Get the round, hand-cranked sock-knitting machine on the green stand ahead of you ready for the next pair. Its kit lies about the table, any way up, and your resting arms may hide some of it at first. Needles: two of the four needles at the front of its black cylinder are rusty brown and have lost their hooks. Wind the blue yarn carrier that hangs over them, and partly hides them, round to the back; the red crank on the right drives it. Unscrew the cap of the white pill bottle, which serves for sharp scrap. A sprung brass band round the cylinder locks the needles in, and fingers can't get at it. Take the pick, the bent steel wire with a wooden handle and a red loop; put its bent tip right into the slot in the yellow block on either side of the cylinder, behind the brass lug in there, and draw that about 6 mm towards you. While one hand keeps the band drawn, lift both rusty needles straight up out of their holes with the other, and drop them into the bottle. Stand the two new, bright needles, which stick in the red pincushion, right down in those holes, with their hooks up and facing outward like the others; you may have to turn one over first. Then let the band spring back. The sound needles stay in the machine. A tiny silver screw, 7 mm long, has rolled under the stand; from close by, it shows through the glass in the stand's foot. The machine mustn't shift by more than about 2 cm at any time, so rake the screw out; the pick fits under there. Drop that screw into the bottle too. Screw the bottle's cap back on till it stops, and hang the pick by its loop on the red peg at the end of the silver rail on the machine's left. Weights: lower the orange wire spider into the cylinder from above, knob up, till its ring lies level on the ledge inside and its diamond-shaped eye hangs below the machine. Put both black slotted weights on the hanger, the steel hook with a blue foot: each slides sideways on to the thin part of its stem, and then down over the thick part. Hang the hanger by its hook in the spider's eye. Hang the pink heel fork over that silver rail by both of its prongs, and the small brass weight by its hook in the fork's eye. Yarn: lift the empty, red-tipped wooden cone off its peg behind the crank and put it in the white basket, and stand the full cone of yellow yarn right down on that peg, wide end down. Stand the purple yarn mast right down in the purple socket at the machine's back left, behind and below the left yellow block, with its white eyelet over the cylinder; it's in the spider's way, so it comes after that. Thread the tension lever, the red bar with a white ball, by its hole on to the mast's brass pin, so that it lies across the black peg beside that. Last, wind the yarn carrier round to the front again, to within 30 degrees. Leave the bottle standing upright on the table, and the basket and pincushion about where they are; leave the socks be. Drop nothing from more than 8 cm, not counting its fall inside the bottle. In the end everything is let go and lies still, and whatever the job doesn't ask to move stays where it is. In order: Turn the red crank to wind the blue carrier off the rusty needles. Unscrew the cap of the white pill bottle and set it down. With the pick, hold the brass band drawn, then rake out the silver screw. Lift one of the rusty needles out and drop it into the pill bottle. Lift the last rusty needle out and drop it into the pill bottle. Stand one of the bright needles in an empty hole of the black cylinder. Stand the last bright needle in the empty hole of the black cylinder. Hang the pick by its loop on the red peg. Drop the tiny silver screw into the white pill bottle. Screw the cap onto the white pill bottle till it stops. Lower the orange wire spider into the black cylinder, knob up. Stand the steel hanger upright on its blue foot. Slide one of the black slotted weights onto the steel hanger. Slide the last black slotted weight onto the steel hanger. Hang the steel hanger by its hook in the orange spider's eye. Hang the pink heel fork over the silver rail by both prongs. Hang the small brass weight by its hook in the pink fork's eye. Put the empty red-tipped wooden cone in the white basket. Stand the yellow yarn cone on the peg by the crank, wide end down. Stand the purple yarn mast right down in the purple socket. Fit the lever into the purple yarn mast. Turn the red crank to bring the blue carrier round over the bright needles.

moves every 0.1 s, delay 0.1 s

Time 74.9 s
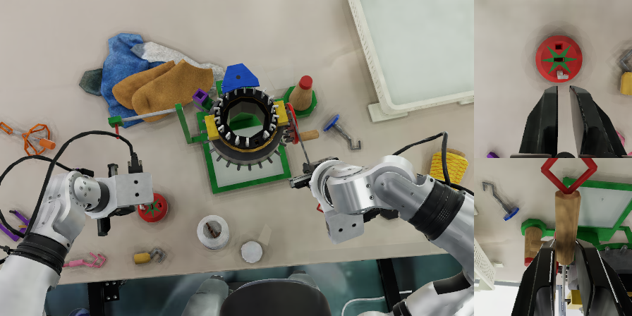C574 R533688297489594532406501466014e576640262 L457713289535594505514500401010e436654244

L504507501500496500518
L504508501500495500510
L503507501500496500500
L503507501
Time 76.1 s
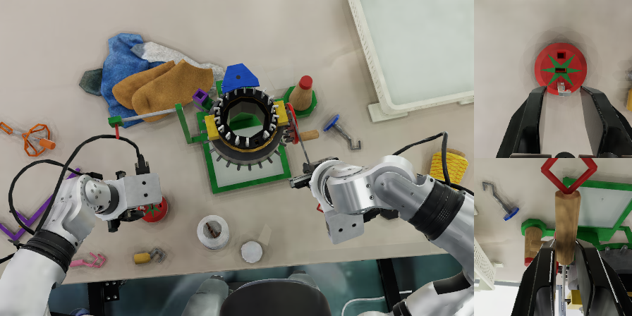C574 R533688297489594532406501466013e576640262 L460718290535594507519500402014e436655246

L500500500500500500486
L500500500500500500491
L500500500500500500491
L500500500500500500491
L500492500
L500483500
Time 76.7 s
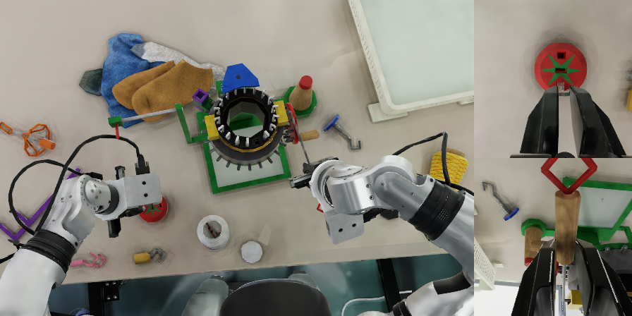C574 R533688297489594532406501466014e576640262 L460718290535594507519501402009e436654245

L507472498
L514466497500499501491
L529461495499498502491
L540459494499496503491
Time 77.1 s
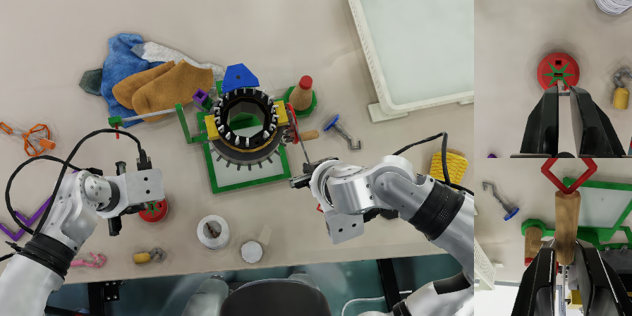C574 R533688297489594532406501466014e576640262 L464706290534594508520501402009e437651245

L546457495498495502491
L547457496498495502491
L546457501498494500491
L545456505499494499491
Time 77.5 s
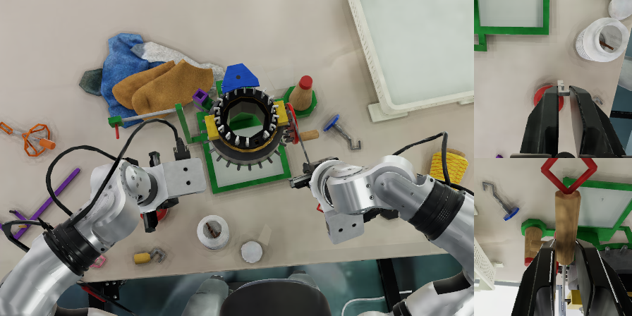C574 R533688297489594532406501466014e576640262 L482691290531595507522500402009e444644253

L545455511499493498491e537480527
L546455515500492498491e544479524
L546455521501490497491
L546455526503489497491
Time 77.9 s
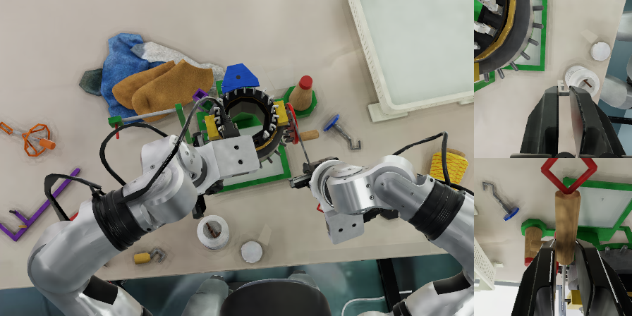C574 R533688297489594532406501466014e576640262 L500677294531595506526498404009e459637262

L533465529503489497491
L518476529503489497491
L508483527503491498491
L506486522503494499491
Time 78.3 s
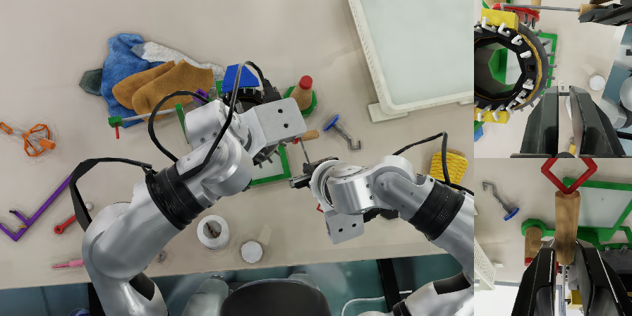C574 R533688297489594532406501466014e576640262 L511668302533594510535498406009e473632266

L504488519503495500491
L498493516503496500491
L495497514503497500491
L493499512503498500491
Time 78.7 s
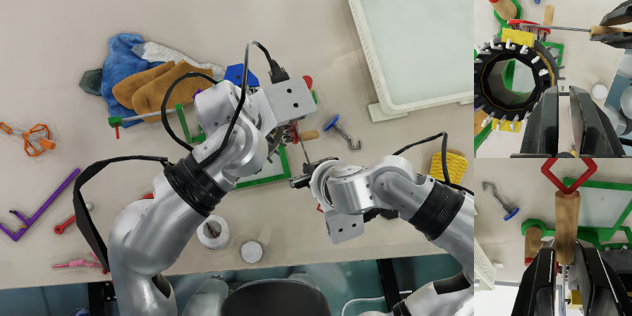C574 R533688297489594532406501466014e576640262 L513666306534593511537498407009e479632267

L493500512502497501491e503498498
L494502509502498501491e501497498
L496504505
L496504503
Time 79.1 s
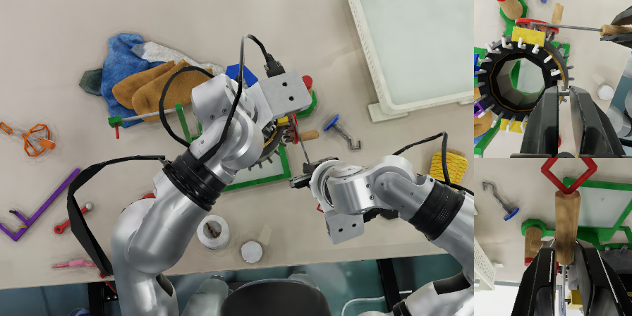C574 R533688297489594532406501466014e576640262 L512668308533594512537499407009e479633267

L497501503
L498498502
L498497503
L498497503
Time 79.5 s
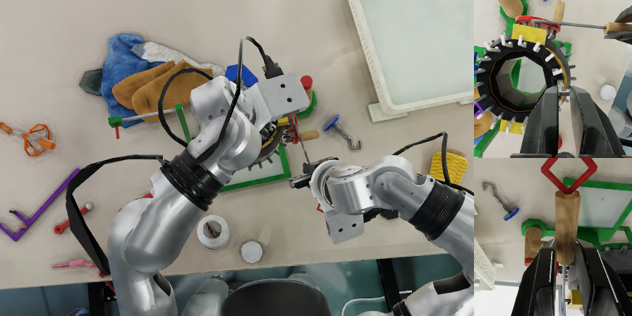C574 R533688297489594532406501466014e576640262 L512669308533594512537499407009e479633267

L498497503
L498498502
L498499501
hold
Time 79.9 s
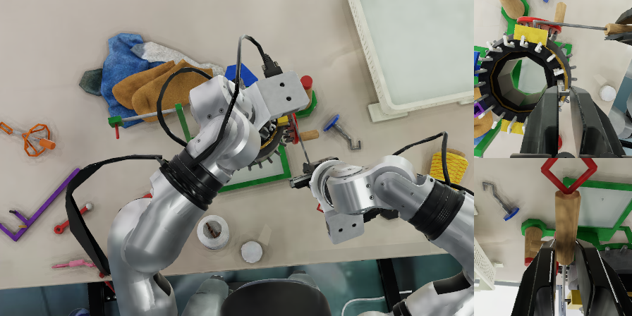C574 R533688297489594532406501466014e576640262 L511668309533593513538500408009e478633267

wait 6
L499501500
L499502499501499501491
L499503499
L501504499
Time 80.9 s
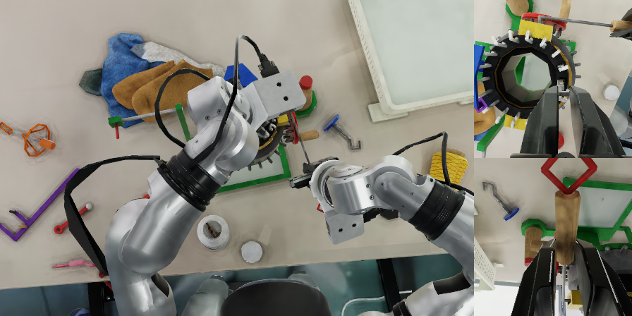C574 R533688297489594532406501466014e576640262 L510669309531594515540502408009e478633267

L502503499
L502502499
L501502499
L501503499
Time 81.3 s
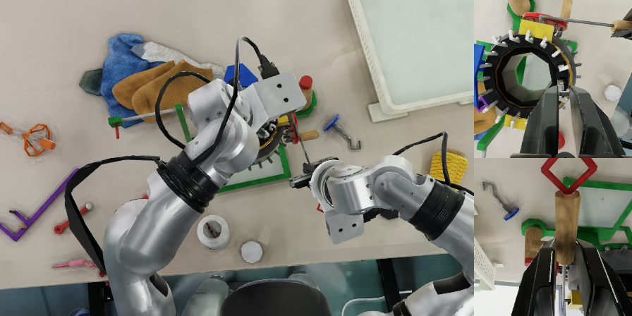C574 R533688297489594532406501466014e576640262 L510669309531594516540502408009e477633267

L501503499
L501502499
L501502499
L501502499
L502503498
L503504496
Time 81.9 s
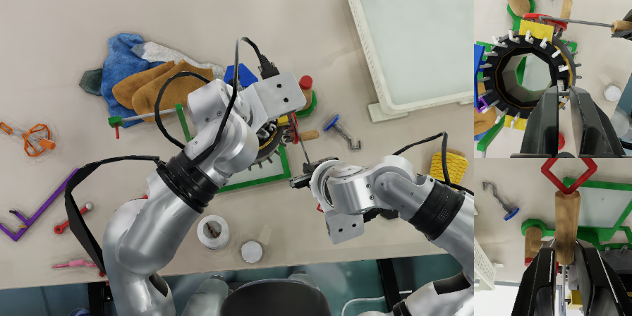C574 R533688297489594532406501466014e576640262 L510669309532593516540502408009e477633267

L503503495
L502503496
L502503497
L502503497
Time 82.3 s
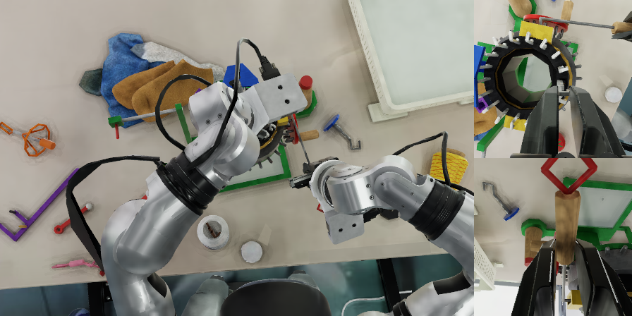C574 R533688297489594532406501466014e576640262 L511669309531593518540504408009e477632266

L502503497
L502503497
L502503497
L502503497
L502504495
L502505494
L502505494
L502505495497501500491
L502504495496501500491
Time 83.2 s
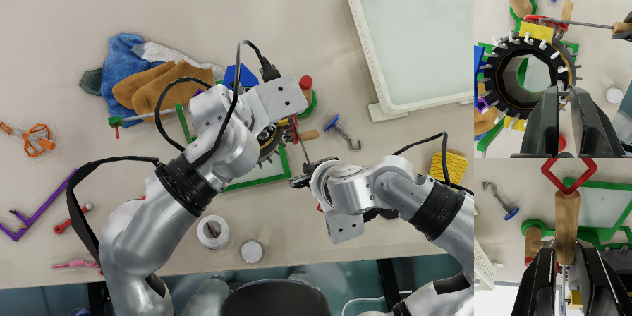C574 R533688297489594532406501466014e576640262 L511669309532593519540505409009e476632266

L502504495496501500491
L502504496497501500491
L501500498
L501500498
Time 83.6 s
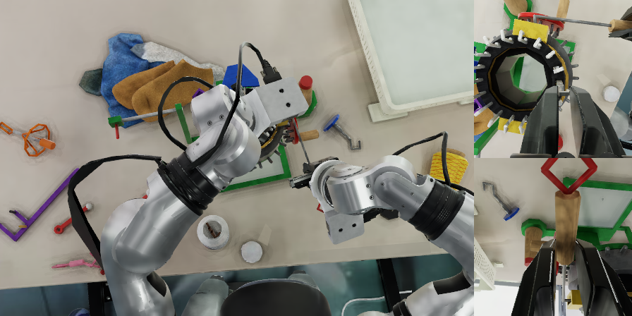C574 R533688297489594532406501466014e576640262 L511670308531594516539502408009e477633267

L501499498
L501499498
L501499498
L501499498
L501499498
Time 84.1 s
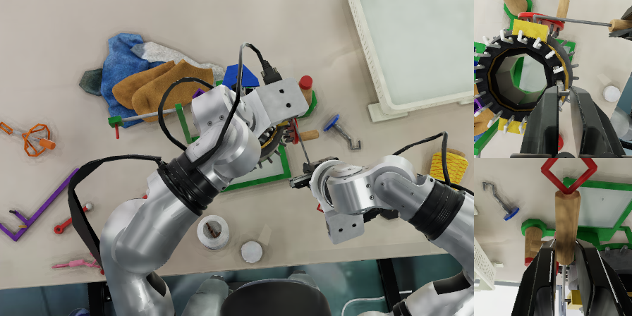C574 R533688297489594532406501466014e576640262 L511670308531594516539503408009e476633267

L501501500
L501503501
L501506501
L500509501
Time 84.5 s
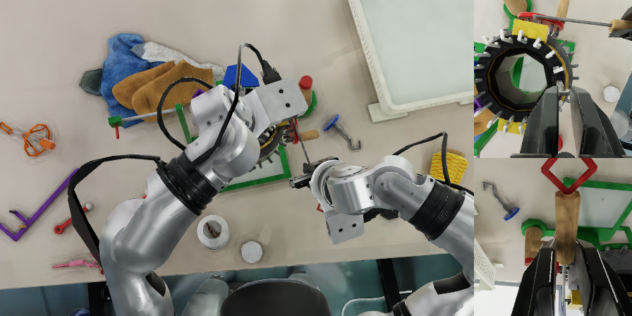C574 R533688297489594532406501466014e576640262 L511671308532594515540502408009e476633267

L500507500
L501507500
L501508500
L501508500
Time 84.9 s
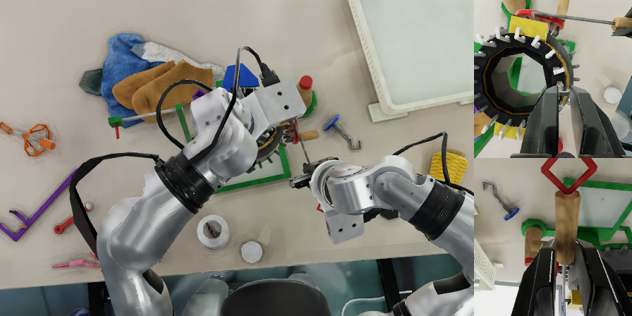C574 R533688297489594532406501466014e576640262 L511674308532594515540501408009e475634268

L501507500
L501507500
L501507500
L501505500
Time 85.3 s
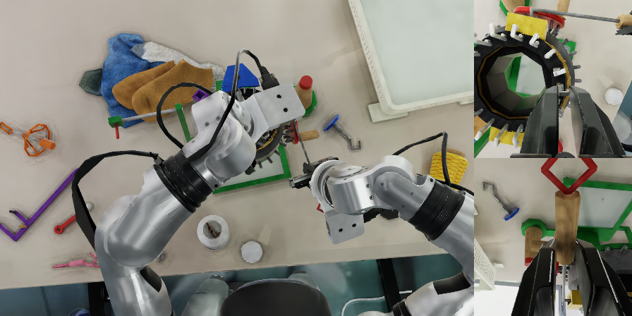C574 R533688297489594532406501466014e576640262 L511676308532593516540502408009e474635268

L501504500
L501503500
L501503500
L501503500
L501503500
L501503500
L501503500
L501503500500501501523
L501503500500501501523
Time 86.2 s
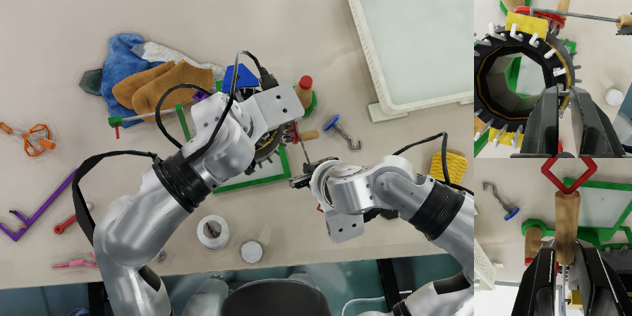C574 R533688297489594532406501466014e576640262 L511676308533593514539500408014e474636269

L500502502501500501517
L497498505503499501500
R500500502 L497485503504499497500
R500500504 L497473501505500494500
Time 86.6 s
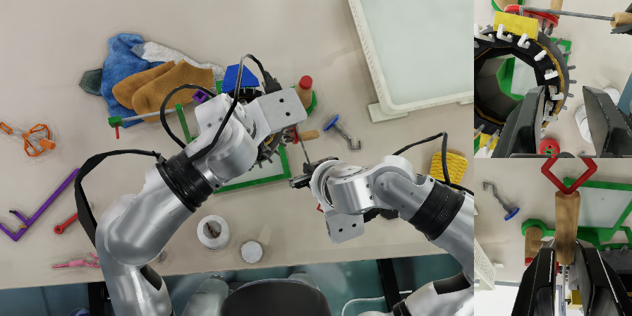C574 R533688297489594532406501466014e575640262 L512676307533593514539500408031e472636268

R500500506 L500476499508502488500
R499500508 L503486497510503484500
R500499509 L506493494510504481500
R502499510 L509493492511506481500
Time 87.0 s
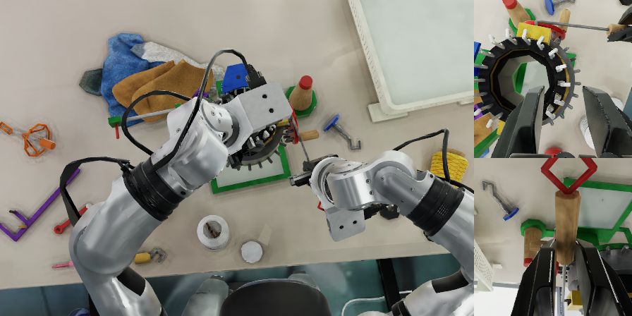C574 R533688298489595531407500465014e575640263 L510671308548585524540504408031e463637266

R507499510 L510492492512507480500
R510500509 L509492492513507480500
R514500509 L508491491513507480500
R516500510 L507491491514508481500
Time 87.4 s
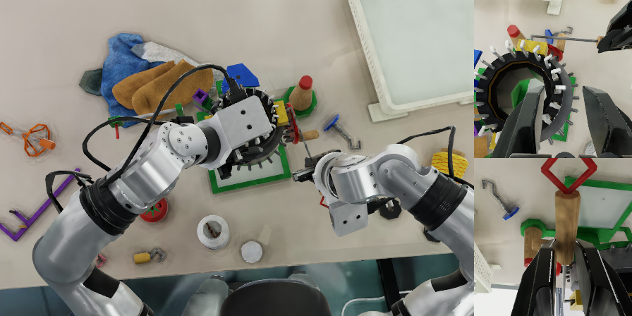C574 R535688299488595529407500464014e576641262 L510670306566568532537508407031e451645263

R517504498500500500490 L504490492514509481500
R516509486499499501490 L502490492514509481500
R509515475497497500490 L500490492514509483500
R501520470496495499490 L499491493513509485500
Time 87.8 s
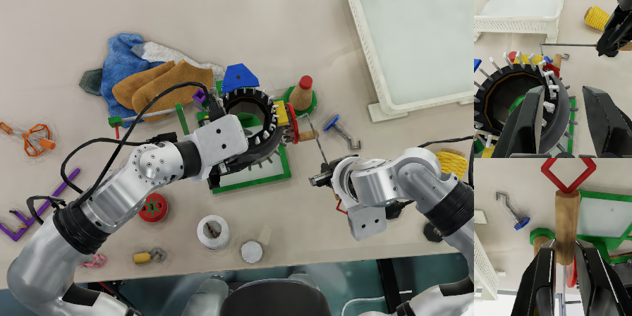C574 R541691294488596525408499462014e580643259 L509670304581548534533512406031e442652257

R497521470496495499490 L499491493512508487500
R496525472494496498490 L496493494511508487500
R493529476493497497490 L494494493511508487500
R491531478493497496490 L492495493511508487500
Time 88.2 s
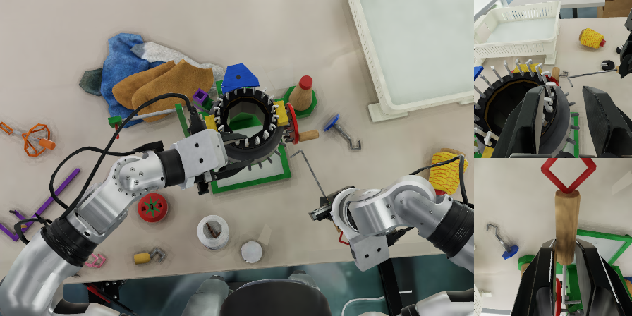C574 R540700283489598515411497455014e582645258 L506670303590531532528517406031e438656251

R490533484494497496490 L490496491511507487500
R489536489495497496490e490517524 L487498490510507487500
R488537494495497496490e488521527 L486499490509507487500
R487536503498497496490 L484501489509506487500
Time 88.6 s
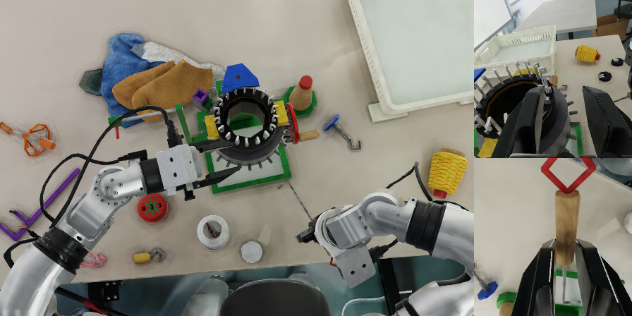C574 R537714274495600502414497450014e578650265 L502671300595514528524523406031e436660247

R488534512501497497490 L482502487509505487500
R490536516502498497490 L481503486509504487500
R495524513 L477506483510503485500
R498510511503501499490 L474508481510502484500
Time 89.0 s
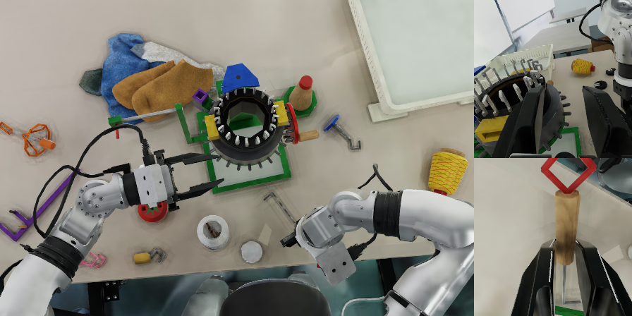C574 R533725276500600499417499445014e573657272 L495675295597497524524527407031e434664244

R500501508503502500490 L476507481509502486500
R499500505 L480504485507501488500
R499500505503501501490 L482504487505500491500
R499500505503501501490 L485505489503499493500
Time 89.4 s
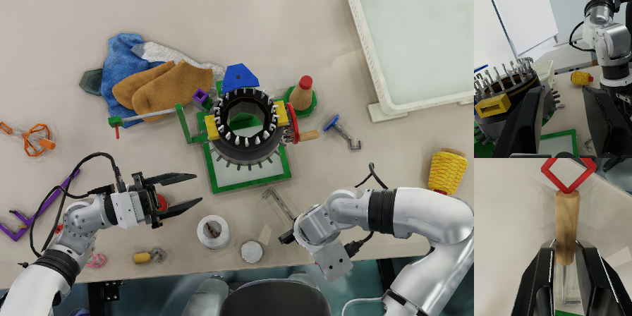C574 R534726277500600500416500445014e572658273 L487679289596482522527531409031e434669242

R499500504 L487504491502499494500e498510493
L490503493502499495500e499510494
L492499496503499496500
L494497497504499496500
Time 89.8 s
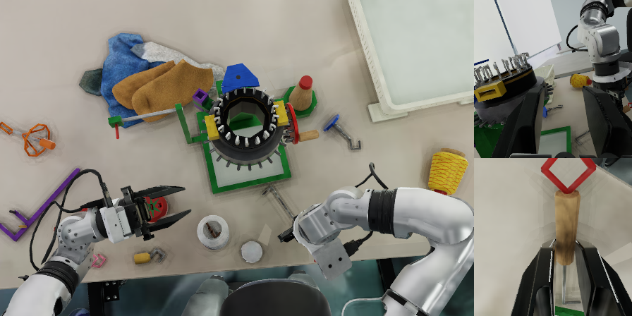C574 R533726278500600502416501446014e572658273 L483681286595477523529532410031e433672240

L494500496502499496500
L493501496501499496500
L493501496501499497500
L495500497
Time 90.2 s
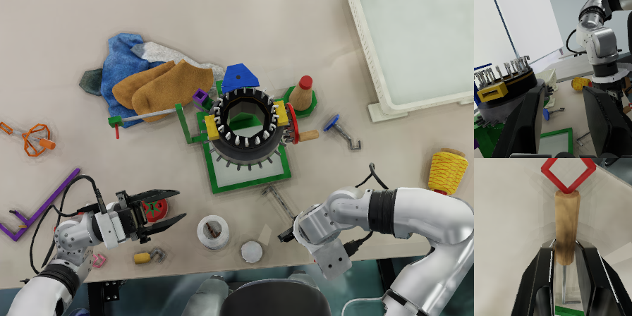C574 R533726278499600502416501446014e572658273 L481682285594474523531533410031e433673240

L497498499
L499497500
L499498500
hold
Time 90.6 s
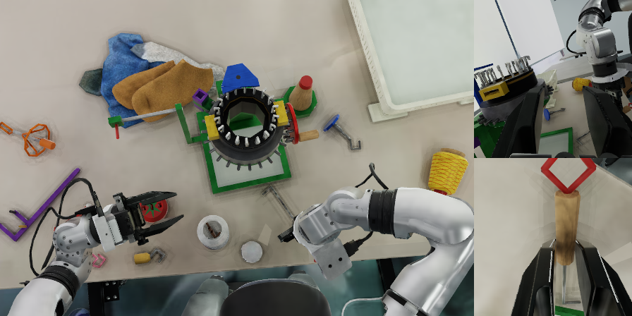C574 R533726278499600502416501446014e572658273 L481682284594473523531533411031e433673240

hold
hold
hold
hold
hold
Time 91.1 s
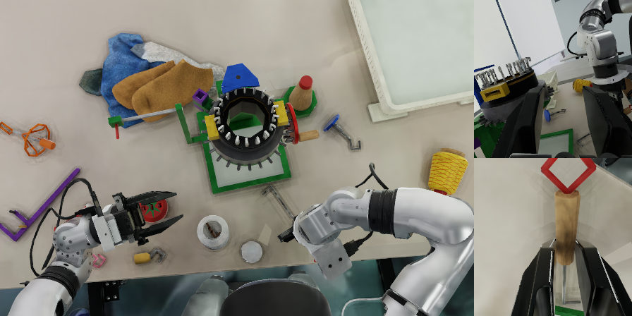C574 R533726278499600502416501446014e572658273 L481682284593472523532532411031e433673239

hold
R500503500
R500506500
R500506500
R500504500
hold
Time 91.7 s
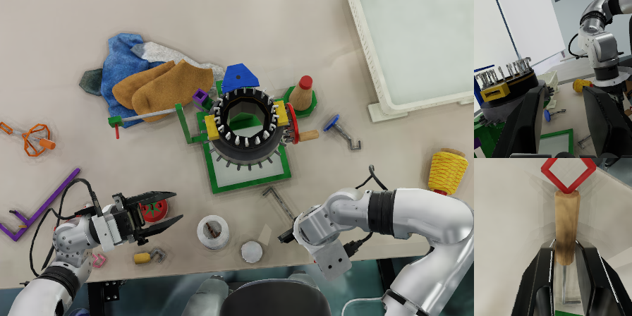C574 R534727278499600502416501446014e572659273 L481682284593473523532532411031e433673239

hold
hold
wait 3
R495501507501501500490
R491502514502501501490
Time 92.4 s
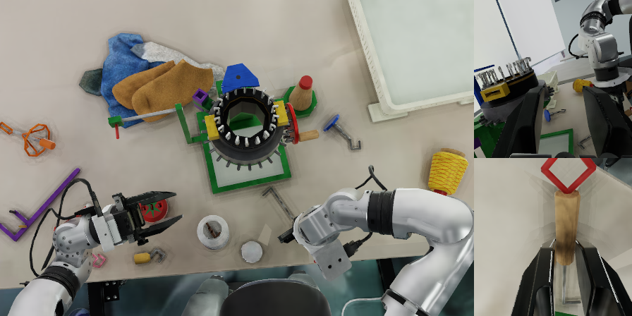C574 R533728278499600503416501446014e571659274 L481682284593473523532532411031e433673239

R489502519503501501490
R489502521503500502490
R489501521504500502490
R489501522504500502490
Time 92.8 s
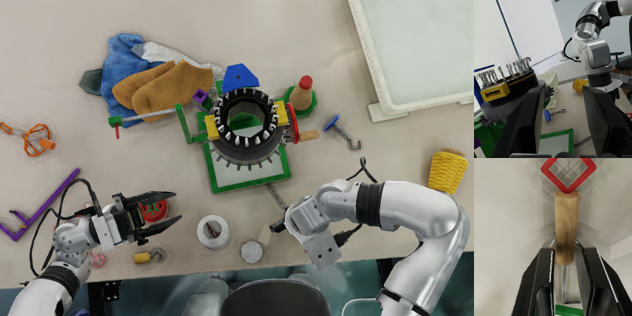C574 R529729284498600506415501447014e567660276 L481682284593473523532532411031e433673239

R489500520504500502490
R489500520503500502490
R492500516503500502490
R493499514
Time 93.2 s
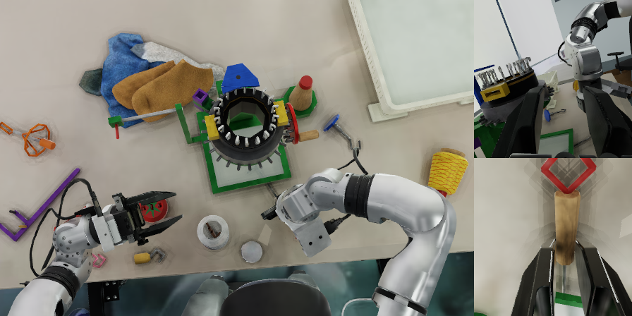C574 R525730290496600509415501447014e564661278 L481682284593473523532532411031e433673239

R494499512
R494499511502500501490
R494498509
R493499507501500500490
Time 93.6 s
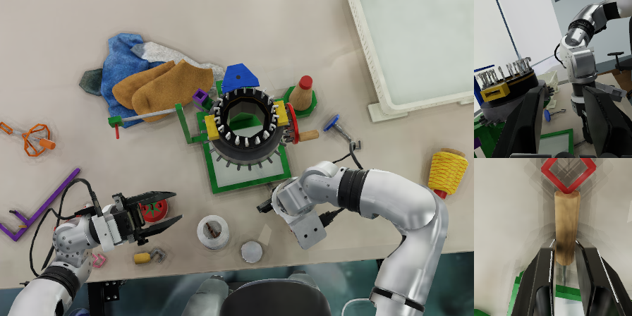C574 R523730293495599509416501446014e561662279 L481682284593473523532532411031e433673239

R491499503499500499490
R491499500497500499490
R491499496495501498490
R491499494495501498490
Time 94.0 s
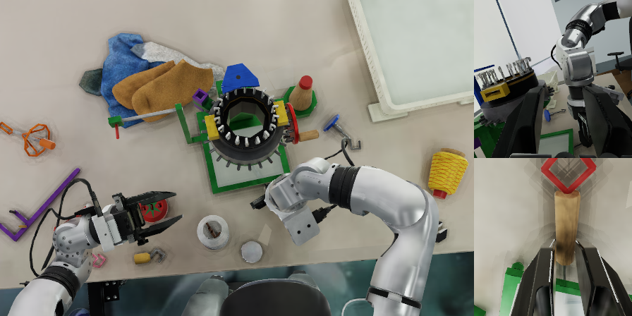C574 R520730294497600509415502447014e558662279 L481682284593473523532532411031e433673239

R496498491496500498490
R501498489496500499490
R505497484496500499490
R506497481497500498490
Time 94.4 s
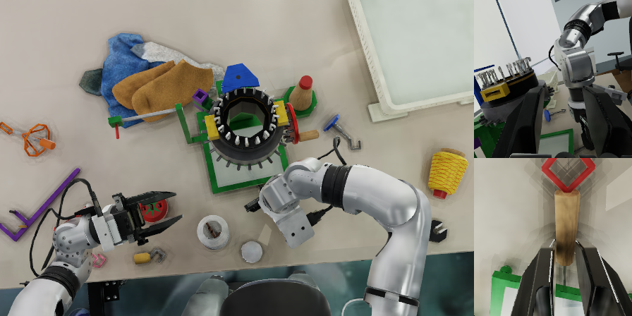C574 R520730291498600505415501447014e557662280 L481682284593473523532532411031e433673239

R506496479497500498490
R506496478497500499490
R507495477497500499490e512502496
R506495477497500498490
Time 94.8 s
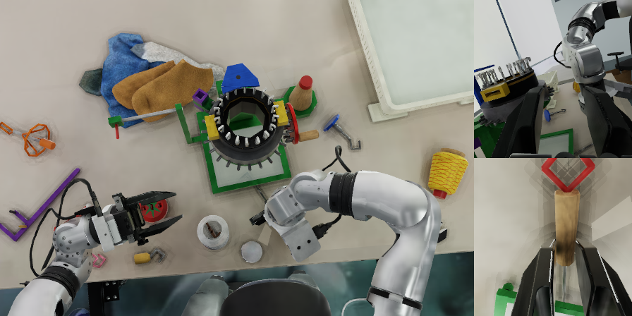C574 R523730284501600502415502447014e560661279 L481682284593473523532532411031e433673239

R504495479497500499490
R503495482
R503496485498500500490
R501497490
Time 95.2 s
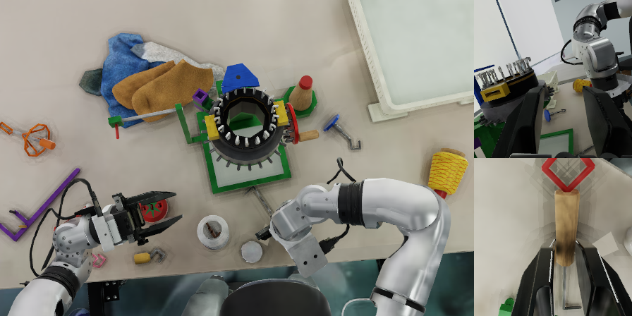C574 R525729277503600499416502446013e563662278 L481682284593473523532532411031e433673239

R501497492
R502497492498501500490
R502497491
R502498490498500499490
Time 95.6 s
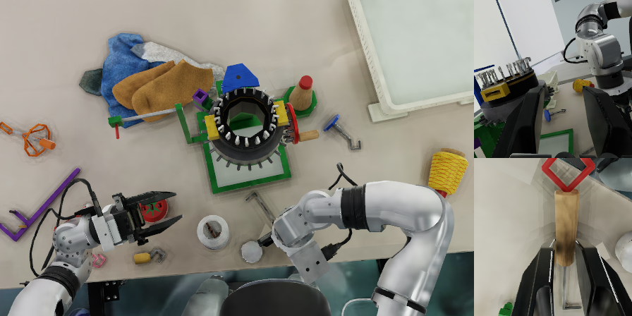C574 R526728275503600497416501446014e564661277 L481682284593473523532532411031e433673239

R503498490
R502498492
R502499495
R501499497
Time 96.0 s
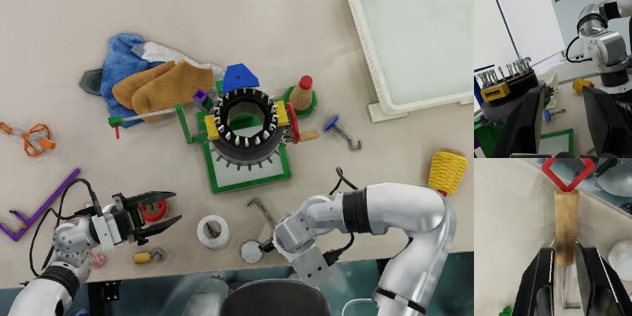C574 R526728273503600497416501446013e565661277 L481682284593473523532532411031e433673239

R501499498
R501499499
hold
hold
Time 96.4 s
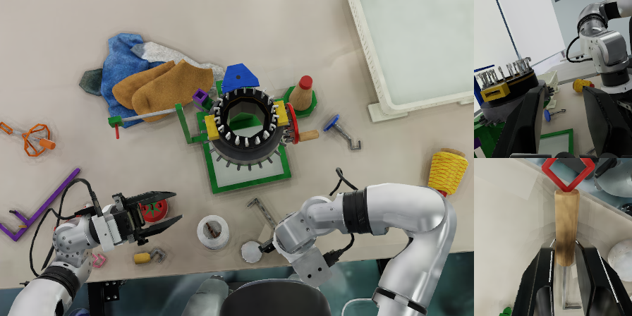C574 R526728272504600497416501446014e565661277 L481682284593473523532532411031e433673239

hold
hold
hold
R500496501
R500493503
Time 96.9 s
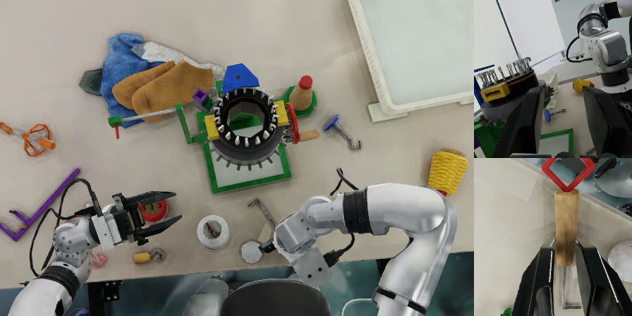C574 R526727272504600496415501447014e565660277 L481682284593473523532532411031e433673239

R500479501499501501490
R499468498498502501490
R498471496494508503490
R496481494490513506490
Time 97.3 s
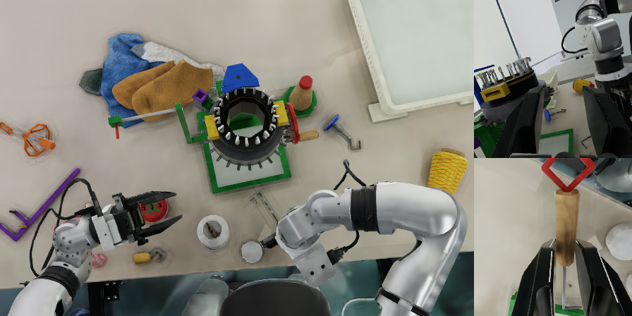C574 R527719273502600494413499451014e567656275 L481682284593473523532532411031e433673239

R496488497488517507490
R495489500489518508490
R494490500488518508490
R495491500488518508490
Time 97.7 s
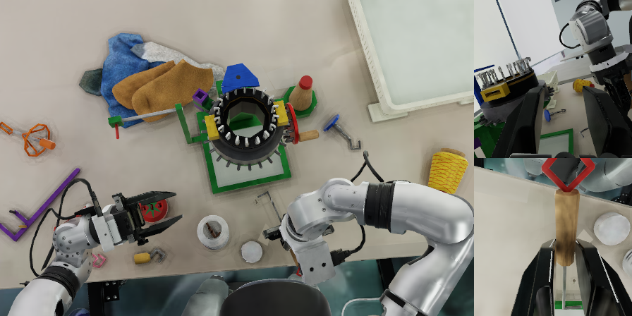C574 R526715272493598481405488471014e571655273 L481682284593473523532532411031e433673239

R494491501488517508490
R494491502489518509490
R493491503489518509490
R493490504489518509490
